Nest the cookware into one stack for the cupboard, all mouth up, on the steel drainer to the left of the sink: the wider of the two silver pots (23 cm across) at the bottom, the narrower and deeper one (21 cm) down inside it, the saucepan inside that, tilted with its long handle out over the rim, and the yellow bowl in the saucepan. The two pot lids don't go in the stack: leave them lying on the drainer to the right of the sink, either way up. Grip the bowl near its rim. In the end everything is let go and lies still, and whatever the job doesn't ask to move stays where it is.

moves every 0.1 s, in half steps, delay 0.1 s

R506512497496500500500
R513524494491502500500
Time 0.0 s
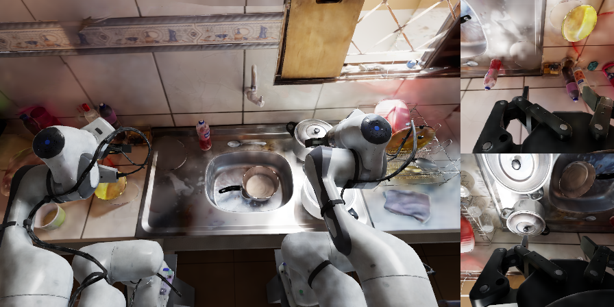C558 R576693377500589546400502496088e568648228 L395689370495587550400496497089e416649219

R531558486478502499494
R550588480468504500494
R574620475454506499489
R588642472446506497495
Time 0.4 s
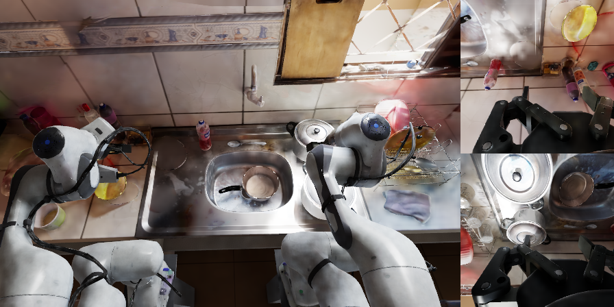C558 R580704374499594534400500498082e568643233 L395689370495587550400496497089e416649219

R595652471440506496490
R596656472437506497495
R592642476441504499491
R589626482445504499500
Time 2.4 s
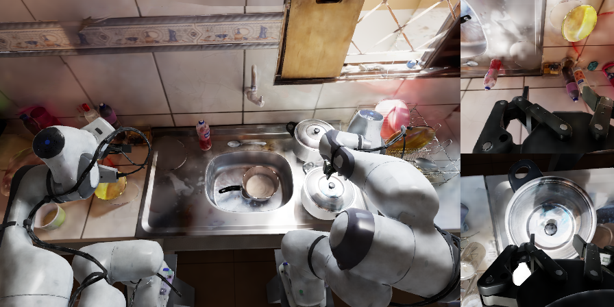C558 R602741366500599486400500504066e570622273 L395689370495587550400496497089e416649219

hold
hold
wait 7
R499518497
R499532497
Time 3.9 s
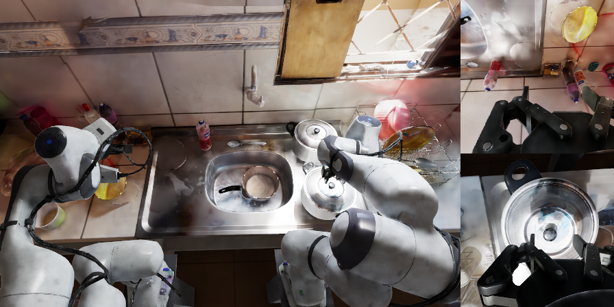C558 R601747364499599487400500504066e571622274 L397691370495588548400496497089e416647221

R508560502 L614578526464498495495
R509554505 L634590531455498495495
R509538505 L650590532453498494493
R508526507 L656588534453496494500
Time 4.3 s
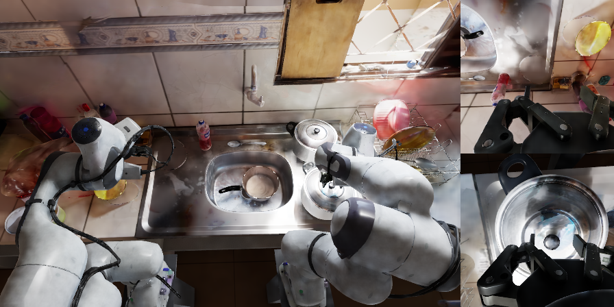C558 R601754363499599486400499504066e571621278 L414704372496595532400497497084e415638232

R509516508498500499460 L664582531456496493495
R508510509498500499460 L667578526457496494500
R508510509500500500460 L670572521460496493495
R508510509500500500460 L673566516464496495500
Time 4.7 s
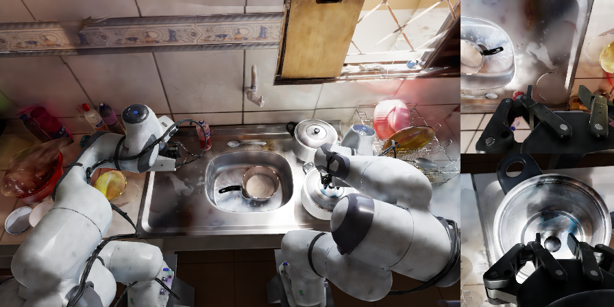C558 R601755363499599486400500504041e572621279 L435716375498599515400498496079e415627249

R507508508500500500466 L675560512466496495495
R507508508498500499471 L678556507471496495500
R505508507498500499471 L680552504473496494494
R505508507498500499471 L681548497475496495500
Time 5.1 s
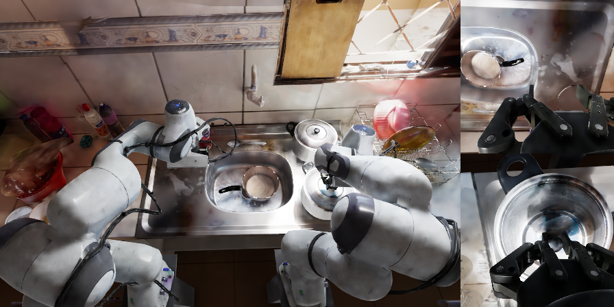C558 R601755363499599486400499503029e572621279 L464727375499600500400499495074e420622271

R506508506 L685542495480496495495
R506508506 L686538493481496496500
R506496506 L687534492484498496500
R506482506 L685532491488498498500
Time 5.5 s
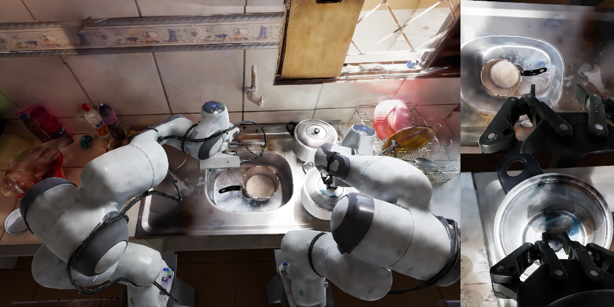C558 R601755363499599486400499503029e572621279 L491734373502600492400501494069e425622288

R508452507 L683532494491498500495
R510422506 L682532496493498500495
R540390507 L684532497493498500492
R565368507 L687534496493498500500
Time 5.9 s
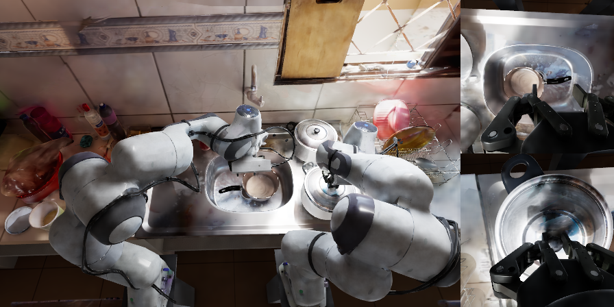C558 R603749364499599484400500503023e571621278 L517738369502599489400502493063e433627304

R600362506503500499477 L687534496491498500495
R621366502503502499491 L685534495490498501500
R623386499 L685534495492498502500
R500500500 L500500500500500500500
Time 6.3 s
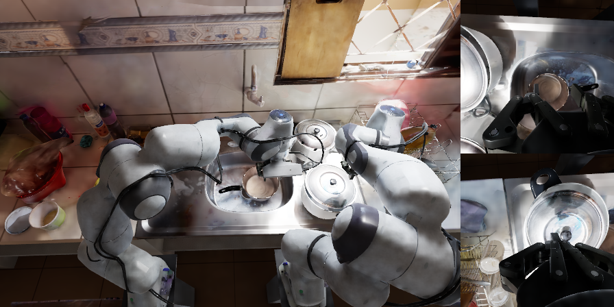C558 R620731365500599487400500504000e571622273 L544743366504599486400503492059e442635317

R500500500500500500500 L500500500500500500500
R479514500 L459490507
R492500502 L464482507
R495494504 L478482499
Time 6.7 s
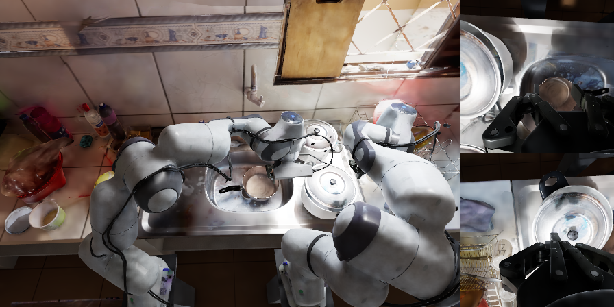C558 R620732365499599486400500503000e571622273 L546745367504599485400503491059e446639321

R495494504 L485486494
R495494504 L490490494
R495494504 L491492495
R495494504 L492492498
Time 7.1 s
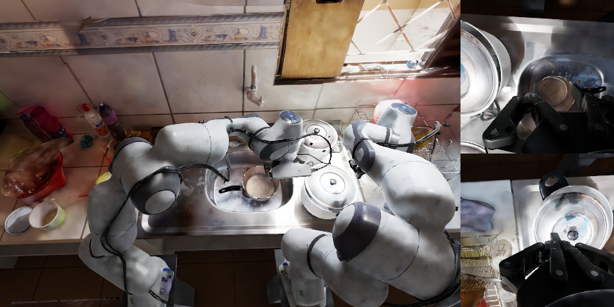C558 R620732365499599486400500503000e571622273 L545744366504599486400503492059e445637320

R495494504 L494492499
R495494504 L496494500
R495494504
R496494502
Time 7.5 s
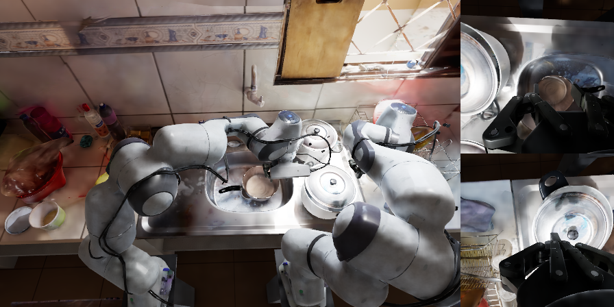C558 R620731365500599487400500503000e571622273 L544743366504599486400503493059e444636319

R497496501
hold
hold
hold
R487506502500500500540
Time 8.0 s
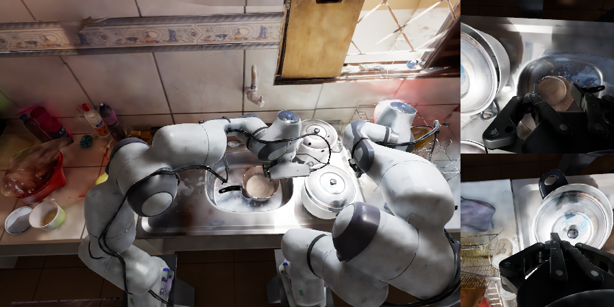C558 R620731365500599487400501504000e571622273 L544743366504599486400503492059e444636318

R476514505499500502540
R456530512499500502540
R441546515499500502540
R430558518499500502540
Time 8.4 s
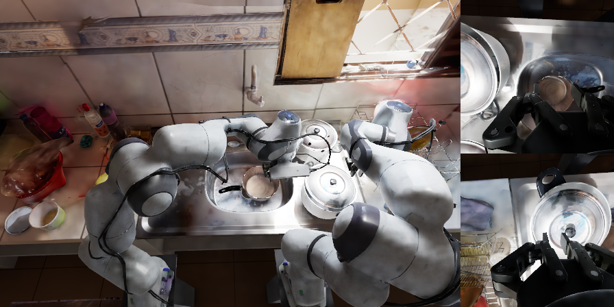C558 R616732367501599486400501503038e571622274 L544743366504599486400503492059e444636318

R426566520500500504527
R433570517500502504515
R438574515499502506500
R457578507499502506500
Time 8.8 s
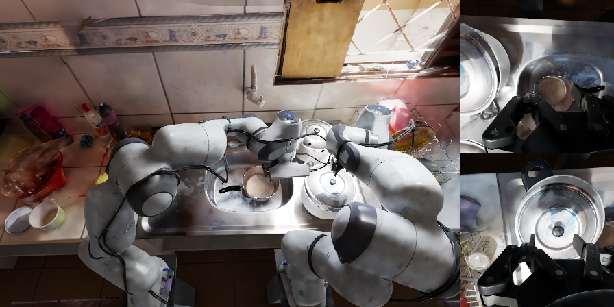C558 R607739369502599486400502502066e571622276 L544743366504599486400503492059e444636318

R472580500499502506500
R484576496499504506500
R490572494499504506500
R492564493499504506500
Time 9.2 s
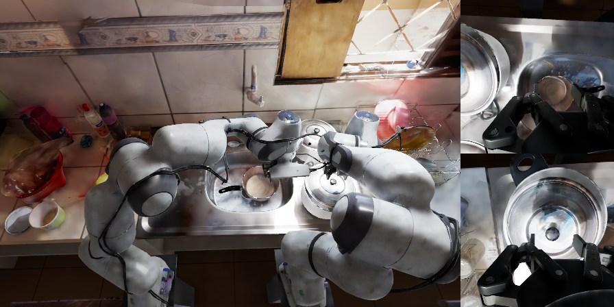C558 R604748369502599486400502502066e572621281 L544743366504599486400503492059e444636318

R495558493501504505500
R495544493501504505500
R496532495501504505500
R496522495500504507460
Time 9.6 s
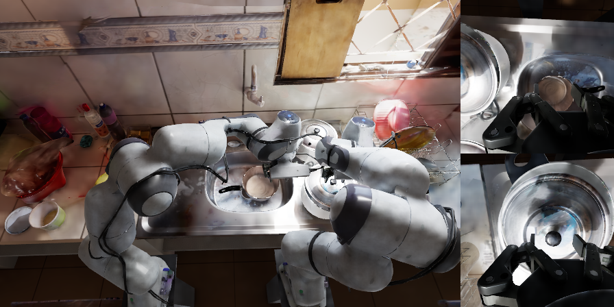C558 R604753369502599486400502502066e572621284 L544743366504599486400503492059e444636319

R498518496501504505460
R498518496501504505460
R496518495501504505460
R498516496500502504467
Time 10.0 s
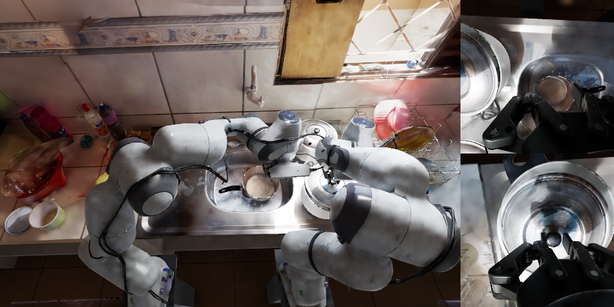C558 R604753369501599486400502503029e572621285 L544743366504599486400503492059e444636319

R498516496500502504471
R499516495498500503471
R499516495498500503471
R497516494
R497516494
R497516494
R497516494
R497516494
R497516494
R499504495
R499492495
R499460495
R499428495
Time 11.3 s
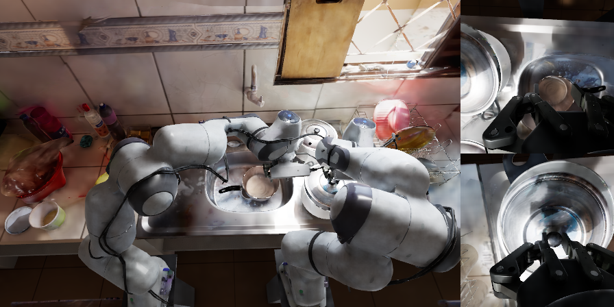C558 R604753369500599486400501504029e572621283 L545743366505599486400503492059e444636319

R512384500
R526348508
R564346518 L513504498
R596360525 L529506498
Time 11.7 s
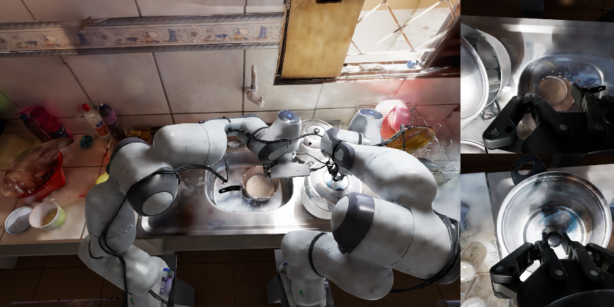C558 R606738370500599485400500505029e572621279 L545743366505599486400504492059e445637319

R617402525 L572514495497500501500
R624438525 L610522496496498502500
R602468519 L639532499495496504495
R580486518494498499490 L651540506497496505495
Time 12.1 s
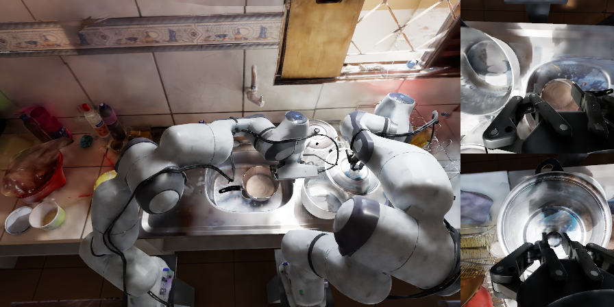C558 R622727373499599489400500505029e573621278 L556743363506598483400505493058e451643322

R548490513493498500490 L627540512499496506495
R526490510496496500490 L597534519501496505500
R515486506 L557520521503496506500
R511482504 L527506522504496505500
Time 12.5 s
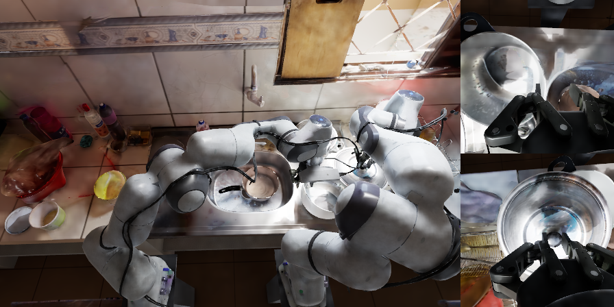C558 R627728374500599486400500505029e574621284 L573749362505598480400503493053e463655327

R510480503 L509496521507496504500
R510480503 L499492518507496504500
R508484502 L498492512509498505500
R504490500 L497494510507498504500
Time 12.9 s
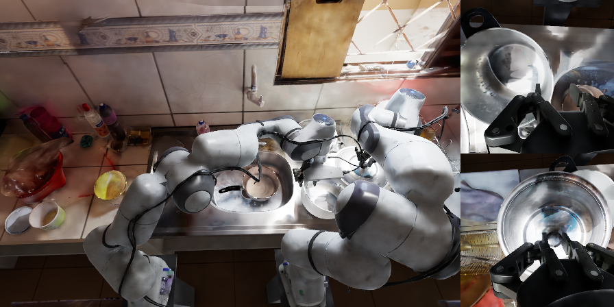C558 R628726375500599487400500504029e574621284 L574749364505598480400503492053e465659328

R503496499 L498496508507498504500
L498498503
hold
hold
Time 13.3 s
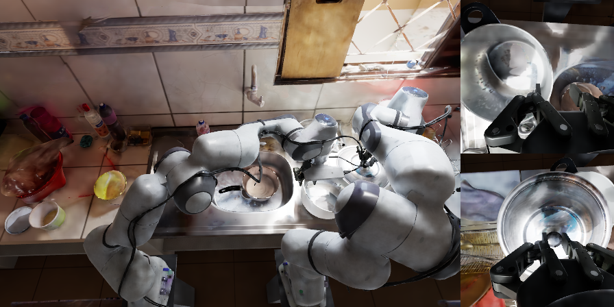C558 R628725375499599486400500503029e574621284 L575749365503598482400502491053e466659327

hold
L497498501
hold
hold
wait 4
